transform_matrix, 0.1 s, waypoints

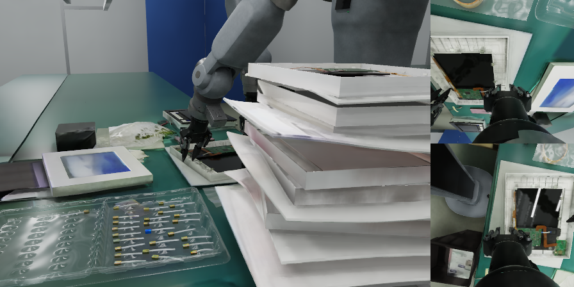R 296 -166 27, 3 0 -100, 98 21 3, 34. L 530 -86 33, 12 -49 -86, 98 21 2, 30. Camera 768 1009 396, -27 -92 -27, -96 28 0
right matrix: -0.209 0.978 0.028 0.296 0.978 0.209 0.002 -0.166 -0.004 0.028 -1.000 0.027; gripper: 0.034
left matrix: -0.168 0.978 0.121 0.530 0.846 0.206 -0.491 -0.086 -0.505 0.020 -0.863 0.033; gripper: 0.030

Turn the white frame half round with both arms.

right matrix: -0.208 0.978 0.032 0.298 0.978 0.208 0.003 -0.165 -0.004 0.031 -0.999 0.022; gripper: 0.016
left matrix: -0.164 0.979 0.125 0.532 0.850 0.204 -0.485 -0.086 -0.500 0.026 -0.865 0.028; gripper: 0.023
